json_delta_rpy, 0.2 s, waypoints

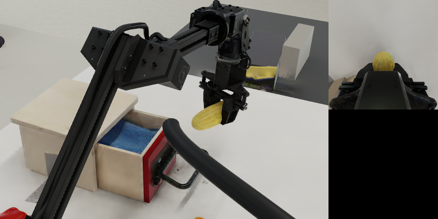R 447 -28 94, -8 3 -100, -38 -93 0, 31. Camera -192 -254 525, 75 39 -54, 46 -89 0

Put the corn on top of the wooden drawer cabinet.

{"arm": {"position": {"x": -2.2, "y": 2.0, "z": 5.3}, "rotation": {"roll": 0.0, "pitch": 0.6, "yaw": 0.1}, "grip": 0.00}}
